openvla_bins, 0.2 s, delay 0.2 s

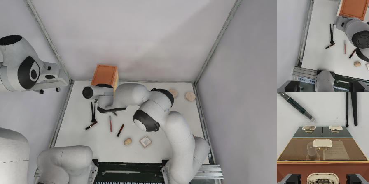R -283 3 1191, 3 0 100, -99 -10 3, 56. L -409 -7 728, -2 56 83, 98 -13 12, 61. Camera 1181, 2 -56 -83

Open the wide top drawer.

127 127 129 128 127 128 163 128 128 128 128 128 128 204
